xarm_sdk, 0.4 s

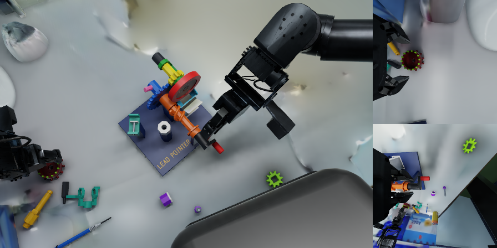R 304 -77 173, -22 60 -77, -27 72 64, 32. L 399 375 59, -1 -1 -100, 3 -100 1, 87. Camera 164 42 907, 23 -9 -97, -36 -93 0
right.set_servo_cartesian([303.9, -76.5, 173.4, 140.4, 0.0, -159.5])
right.set_gripper_position(251)
left.set_servo_cartesian([399.4, 375.0, 58.9, 179.6, 0.4, 1.5])
left.set_gripper_position(692)

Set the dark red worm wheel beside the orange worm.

right.set_servo_cartesian([303.9, -76.5, 173.5, 140.4, 0.1, -159.5])
right.set_gripper_position(254)
left.set_servo_cartesian([399.4, 373.8, 48.8, 179.6, 0.5, 1.5])
left.set_gripper_position(698)
